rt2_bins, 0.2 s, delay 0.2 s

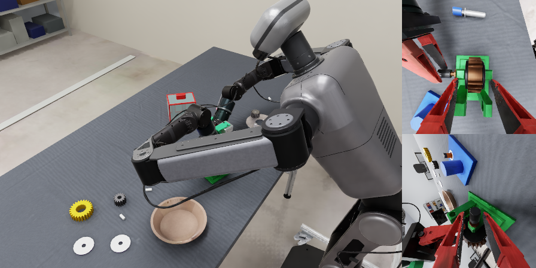R 356 -34 74, -3 78 -62, -19 -62 -76, 34. L 297 12 97, -13 -41 -90, -95 30 0, 55. Camera -140 808 906, 42 -66 -63, -84 -54 0

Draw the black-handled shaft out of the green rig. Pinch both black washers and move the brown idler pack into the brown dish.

0 128 129 127 128 128 128 158 128 128 127 128 128 128 98
